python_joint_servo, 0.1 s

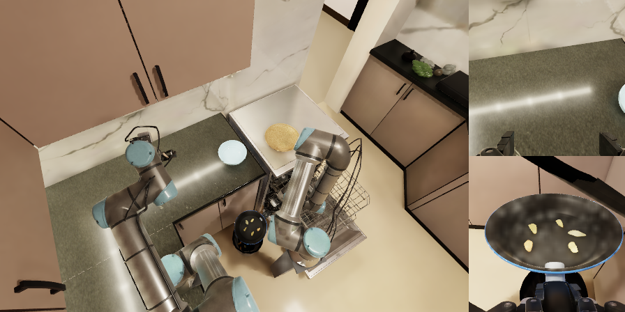R joints 49 -32 139 -163 -70 28, 281 -212 467, -27 56 -78, 91 42 -1, 29. L joints -77 -55 -111 -77 82 -167, 388 287 1133, 47 5 -88, 14 -99 2, 88. Camera -149 75 1960, 52 -10 -85, -18 -98 0
right.servo_j([0.854, -0.563, 2.420, -2.838, -1.223, 0.494])
right.gripper.move(0.029)
left.servo_j([-1.344, -0.963, -1.936, -1.337, 1.438, -2.914])
left.gripper.move(0.088)

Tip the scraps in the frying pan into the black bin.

right.servo_j([0.965, -0.295, 2.369, -3.383, -1.374, 0.671])
right.gripper.move(0.000)
